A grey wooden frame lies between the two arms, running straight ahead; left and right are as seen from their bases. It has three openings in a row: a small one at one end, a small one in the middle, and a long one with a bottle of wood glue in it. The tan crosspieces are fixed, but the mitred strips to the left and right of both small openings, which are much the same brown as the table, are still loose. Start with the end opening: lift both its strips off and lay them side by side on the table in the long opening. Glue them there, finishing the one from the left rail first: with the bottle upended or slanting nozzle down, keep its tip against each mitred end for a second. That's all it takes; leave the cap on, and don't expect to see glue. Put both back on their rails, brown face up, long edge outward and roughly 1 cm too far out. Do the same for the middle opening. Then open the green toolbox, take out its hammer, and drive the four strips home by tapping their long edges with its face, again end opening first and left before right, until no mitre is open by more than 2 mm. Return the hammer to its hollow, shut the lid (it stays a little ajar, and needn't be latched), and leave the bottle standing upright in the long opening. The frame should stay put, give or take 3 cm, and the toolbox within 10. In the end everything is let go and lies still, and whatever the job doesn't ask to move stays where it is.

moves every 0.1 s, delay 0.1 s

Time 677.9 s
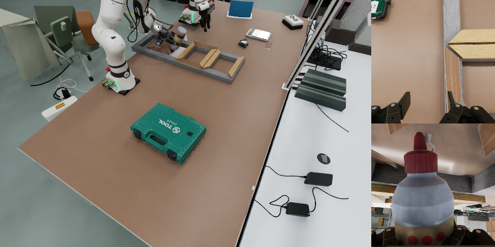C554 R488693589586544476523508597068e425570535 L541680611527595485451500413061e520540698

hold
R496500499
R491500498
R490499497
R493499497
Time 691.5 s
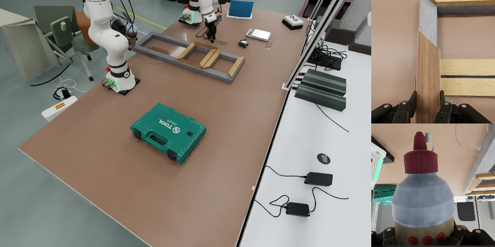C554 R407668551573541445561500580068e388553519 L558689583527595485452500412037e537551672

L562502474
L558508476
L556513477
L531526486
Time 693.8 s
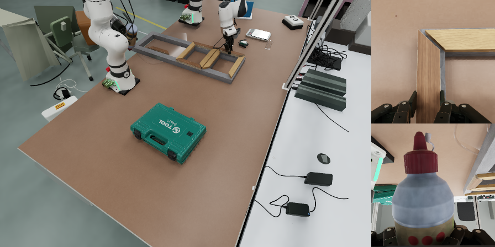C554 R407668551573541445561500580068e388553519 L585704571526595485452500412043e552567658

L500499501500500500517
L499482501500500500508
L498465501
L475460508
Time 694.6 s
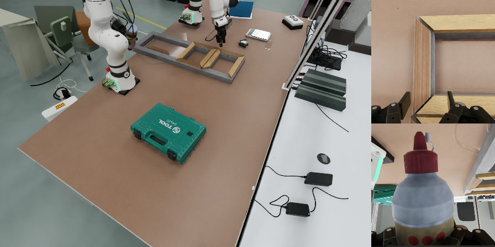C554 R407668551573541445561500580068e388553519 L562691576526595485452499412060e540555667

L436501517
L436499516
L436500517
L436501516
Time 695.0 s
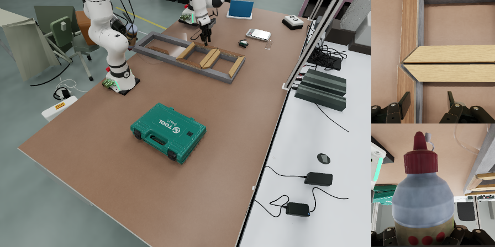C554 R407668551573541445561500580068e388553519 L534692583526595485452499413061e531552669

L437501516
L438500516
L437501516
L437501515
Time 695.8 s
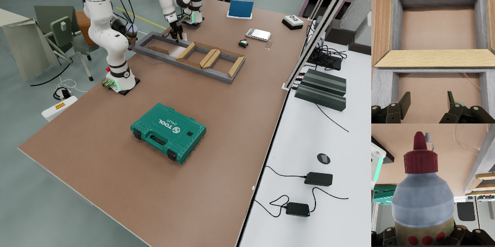C554 R407668551573541445561500580068e388553519 L479693596526595484451499413060e516553666

L436502515
L436502514
L435502514
L439509512
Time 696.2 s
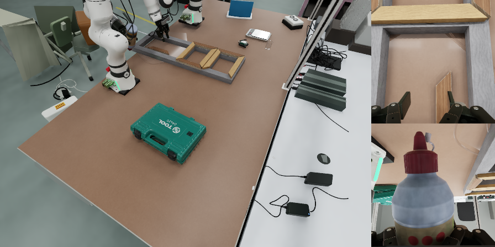C554 R407668551573541445561500580068e388553519 L451694602526595484451499413060e507559661

L442516511
L470527503
L495532495
L508520493
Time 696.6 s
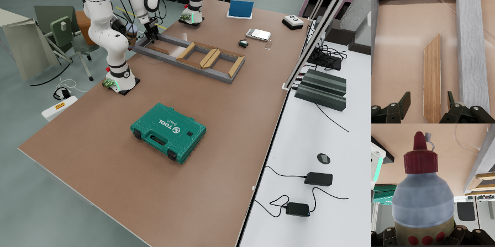C554 R407668551573541445561500580068e388553519 L437703605527595485452500412060e499566655

L501505497
L497495501
L499497502
hold
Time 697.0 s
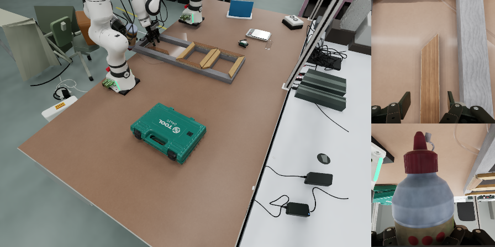C554 R407668551573541445561500580068e388553519 L437704604527595485452499412060e499568653

L501502500
hold
hold
hold
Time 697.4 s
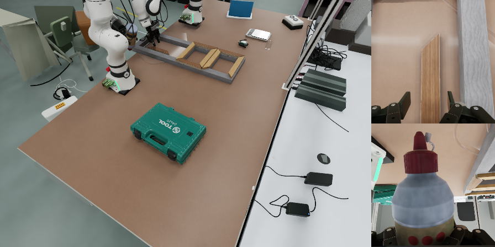C554 R407668551573541445561500580067e388553519 L438705604526595485452499412060e499569653

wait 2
L505510497
L510520494
L509524494
L504520495
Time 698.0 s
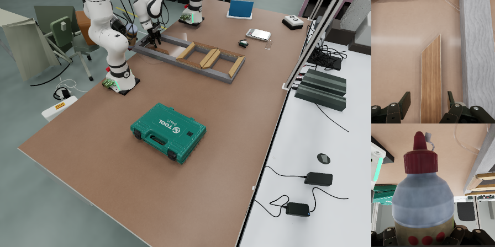C554 R407668551573541445561500580067e388553519 L441711603526595486452500412060e499571651

L501514497
L501514497
L500510498500500500460
L499503498500500500460
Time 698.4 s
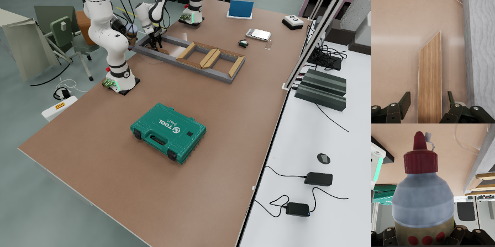C554 R407668551573541445561500580067e388553519 L441717602527595486452500412058e498574648

L499499498499500499460
L500499500500500499460
L500499500500500500461
L501500499500500500463
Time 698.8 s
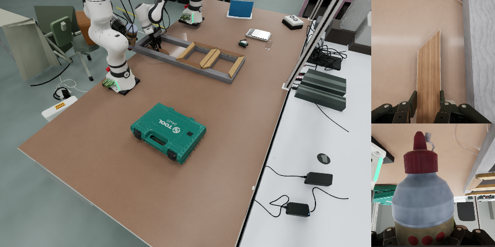C554 R407668551573541445561500580067e388553519 L441716602527595486452500412037e498575648

L500500499500501500463
L500500500500501500463
hold
hold
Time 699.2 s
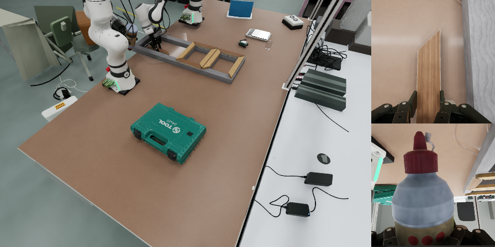C554 R407668551573541445561500580067e388553519 L441716602527595486451500413037e499573649

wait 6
L500482500
L500465500
L503442499
L506434499
L526454483
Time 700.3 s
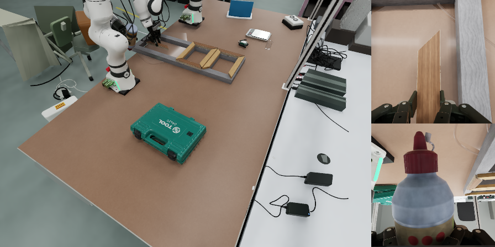C554 R407668551573541445561500580067e388553519 L442696600527595484451499413037e503566654

L545476469
L555499459
L551501458
L548499459
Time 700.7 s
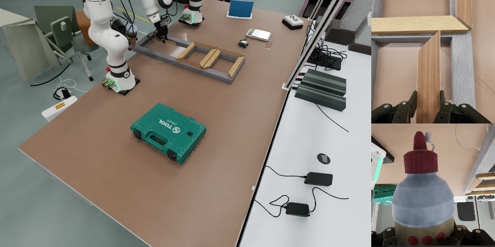C554 R407668551573541445561500580067e388553519 L463690585527595485452500412037e511561657

L549499458
L551501457
L551501457
L550501457
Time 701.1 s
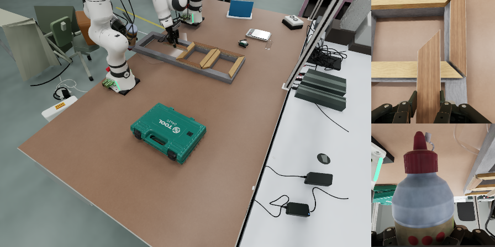C554 R407668551573541445561500580067e388553519 L485690567527595485452500412037e519564653

L550501456
L551501455
L550500456
L550500457
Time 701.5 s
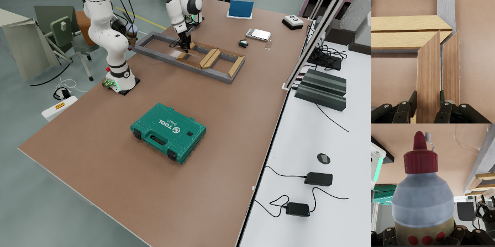C554 R407668551573541445561500580067e388553519 L508690549527595485451500413037e526571647

L550500457
L551500456
L551500456
L550500456
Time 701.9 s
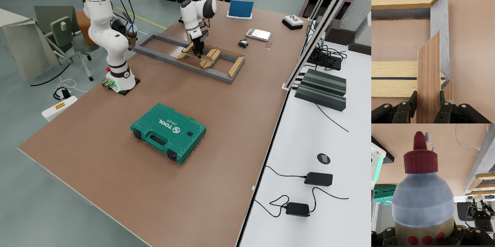C554 R407668551573541445561500580067e388553519 L530689531527595485451500413037e532583640

L550500456
L547508458
L539512463
L522512477
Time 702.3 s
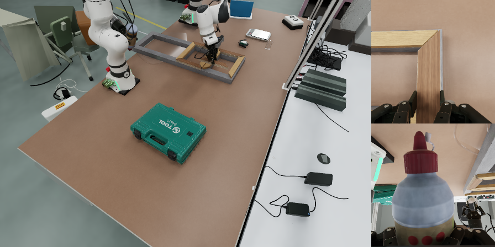C554 R407668551573541445561500580067e388553519 L551692515527595485451500413037e534601634

L506518491
L500527499
L501530502
L502525501
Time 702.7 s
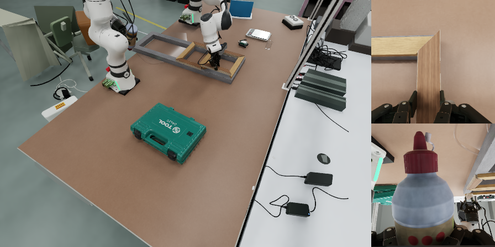C554 R407668551573541445561500580067e388553519 L553703513527595486451500413037e532615631

L501510502
L500505501
L499503500
L499502500
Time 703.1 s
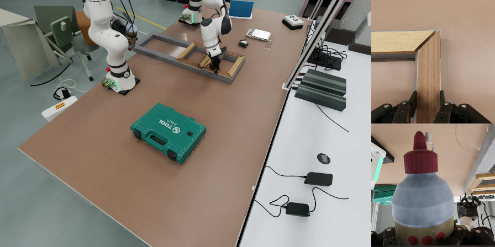C554 R407668551573541445561500580067e388553519 L553706513527595486451500413037e532618631

hold
hold
hold
L500500500500499500523
L500500500500499500523
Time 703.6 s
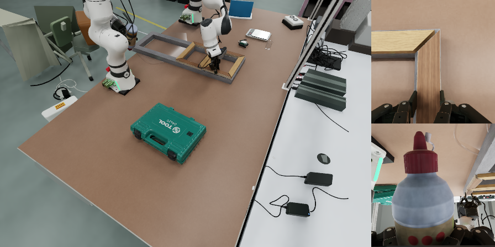C554 R407668551573541445561500580067e388553519 L553706513527595486452500412037e532618631

L500499500500500500523
L500499500500500500517
L500485501500500500508
L500470501
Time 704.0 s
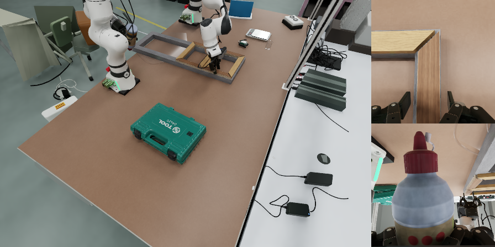C554 R407668551573541445561500580067e388553519 L553704513527595485452500412060e533614631

L496463514
L495478520
L492481531
L489487542
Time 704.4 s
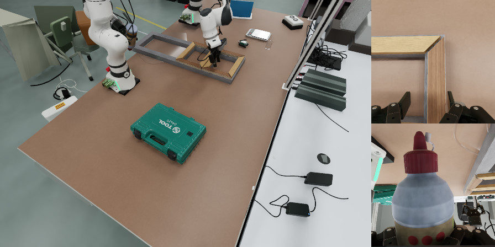C554 R407668551573541445561500580067e388553519 L552693519527595486452500412060e536598635

L490491535
L489499542
L487503548
L483500564
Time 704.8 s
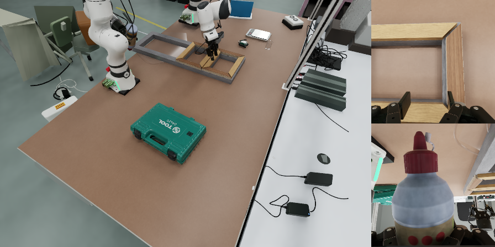C554 R407668551573541445561500580067e388553519 L546691537527595486452501412060e538578644

L484494565
L484497561
L483500561
L484498561
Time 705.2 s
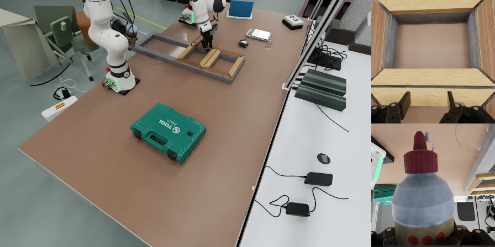C554 R407668551573541445561500580067e388553519 L540689562527595486452501412061e536561659

L484497561
L484497561
L485497559499499500500
L485497558
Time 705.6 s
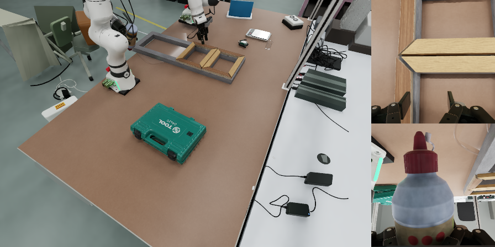C554 R407668551573541445561500580067e388553519 L533688587527595485452500412060e530550673

L487498546
L490499535
L496499515
L498500505
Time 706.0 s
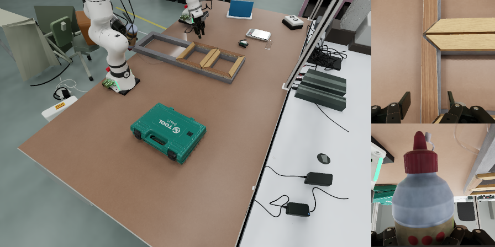C554 R407668551573541445561500580067e388553519 L529688602527595485452500412060e525544683

hold
hold
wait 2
L506513498
L512524496501499500500
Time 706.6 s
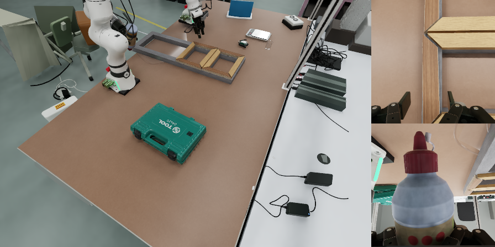C554 R407668551573541445561500580067e388553519 L530688602527595485452500412060e526545681

L515534492500498501500
L514532490
L509523494
L504516496
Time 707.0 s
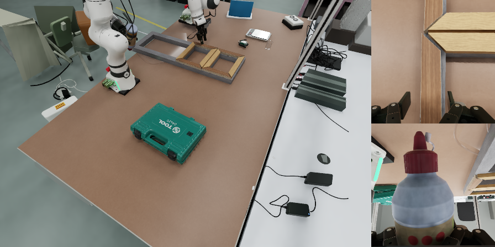C554 R407668551573541445561500580067e388553519 L536702600526596487454500411060e533550671

L501513497
L502514497
L502510499500499500460
L501503498499499500460
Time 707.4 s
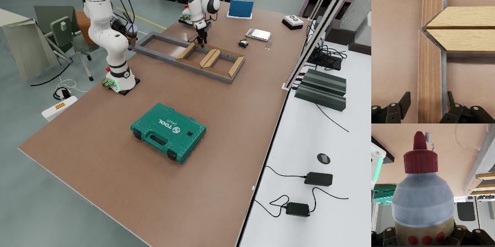C554 R407668551573541445561500580067e388553519 L536707599527596487455500411058e535553667

L500498499499500499460
L500499500500500499460
L500500501500500499461
L500500500500500500463
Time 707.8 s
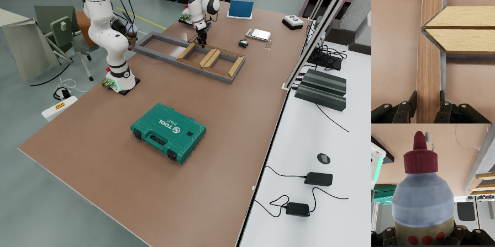C554 R407668551573541445561500580067e388553519 L536707599527595487455500411037e535554667

L500500500500500500463
L500500500500500500463
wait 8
L500482500
L500465500
L480455506
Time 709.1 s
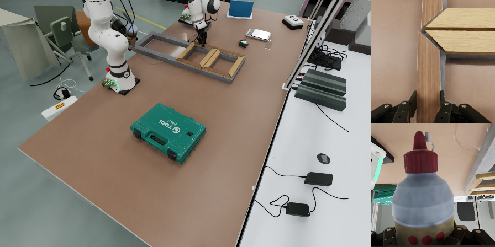C554 R407668551573541445561500580067e388553519 L536700598527595486455500411037e532551671

L460460513
L439480517501501500490
L437492516
L435502517
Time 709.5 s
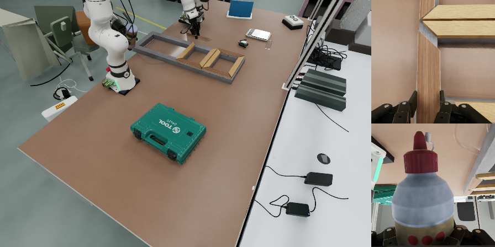C554 R407668551573541445561500580067e388553519 L515690604527595485454500411037e522545681

L435501516500501500490
L435498514
L435499515
L435500515501500499490
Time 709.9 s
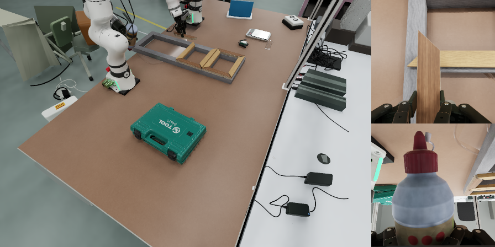C554 R407668551573541445561500580067e388553519 L487690611526595485452499412037e516545680

L435499514
L434500514501501500490
L434501514
L452525510
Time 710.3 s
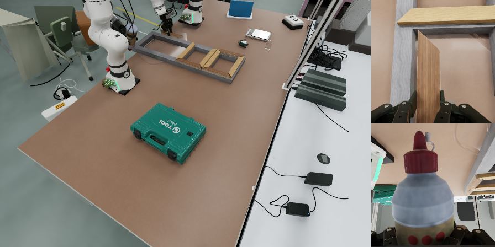C554 R407668551573541445561500580067e388553519 L459690618526596485451500413037e511551672

L470548505
L489557499
L496546496
L499525494
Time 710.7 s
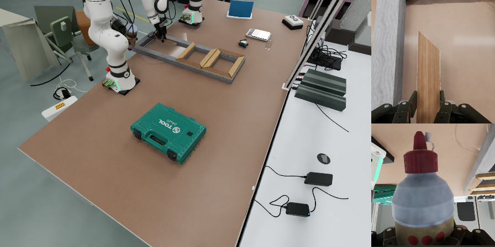C554 R407668551573541445561500580067e388553519 L452710620526596487452501413037e507561658

L498519498
L498514498
L499509497
L498502498499501500524
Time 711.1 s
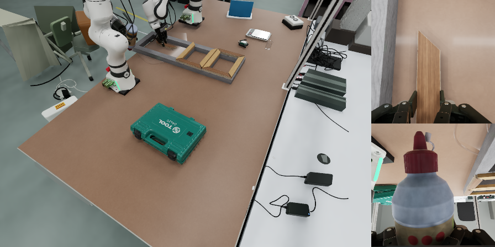C554 R407668551573541445561500580067e388553519 L452716620527595486451501413037e505565654

L498499499499501500524
L498499499499500500524
L500498499500500500517
L500482499500500500508
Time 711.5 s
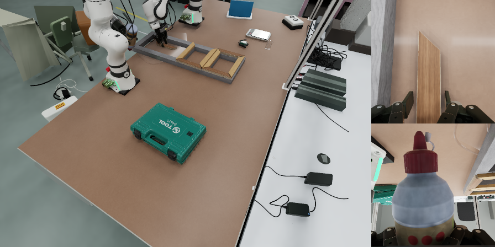C554 R407668551573541445561500580067e388553519 L452716619527595485451500413060e505564655

L500467500
L503446498
L504438498
L516453478
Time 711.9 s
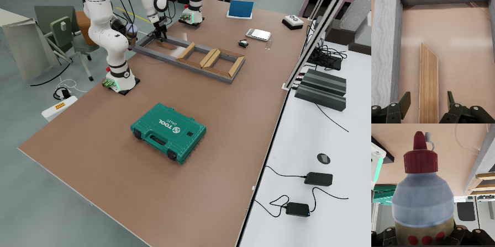C554 R407668551573541445561500580067e388553519 L452697618526595484451499413060e509557662

L528473460
L535495447502501501500
L533500446
L530499447500502500500
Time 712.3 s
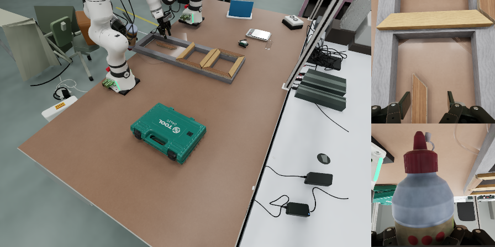C554 R407668551573541445561500580067e388553519 L466690598526595485450500413060e514554664

L531498446
L533499445500502500500
L533500444
L532500445
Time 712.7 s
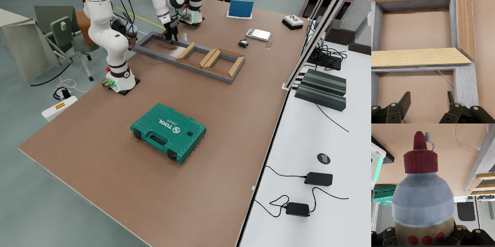C554 R407668551573541445561500580067e388553519 L480689575526595484448499414060e519561656

L532499445501501499500
L532498445
L531498446500502500500
L524499457
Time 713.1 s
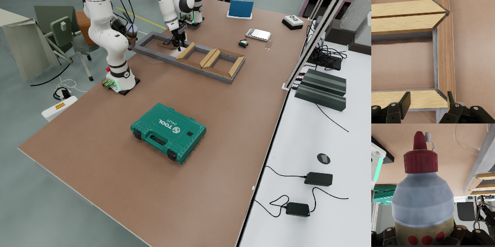C554 R407668551573541445561500580067e388553519 L494688553526595484447500415060e523569648

L518500468
L507500485
L501500495
L498501501
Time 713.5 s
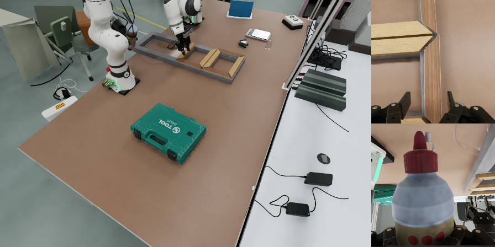C554 R407668551573541445561500580067e388553519 L499688544526595483446500416060e525575644

hold
hold
hold
hold
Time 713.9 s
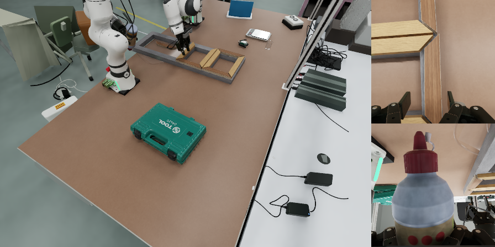C554 R407668551573541445561500580067e388553519 L499688544526595484446500416060e525576643

hold
L504512497
L509524493500499500500
L512534489
L512534488499499500500
L507523492
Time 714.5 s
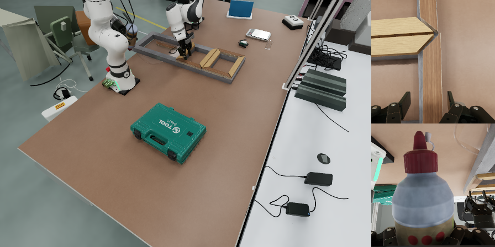C554 R407668551573541445561500580067e388553519 L503700542526595484448500415060e525581640

L503516495
L501514497
L502516497
L502511497500500500460
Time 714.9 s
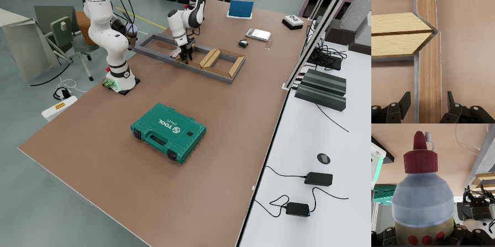C554 R407668551573541445561500580067e388553519 L504706541526595484448500415060e525585638

L501503498500500500460
L500498498500500500460
L499499500500500500460
L500500500500500500461
